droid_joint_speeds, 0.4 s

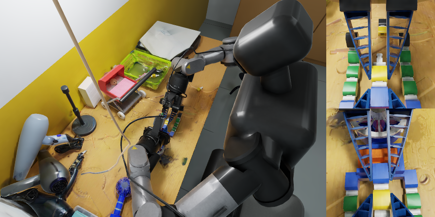R joints -47 -51 47 -105 93 -61 46, 338 -5 53, -4 66 -75, 100 5 0, 18. L joints -43 62 -63 -97 -39 -36 4, 336 35 52, 5 -90 -44, -100 -6 0, 18. Camera 118 469 866, 27 -53 -81, -89 -45 0

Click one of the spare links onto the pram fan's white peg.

[-0.01, -0.01, 0.02, 0.01, 0.02, -0.01, 0.02, 1.00, 0.00, 0.00, 0.00, 0.00, 0.00, 0.00, 0.00, 1.00]
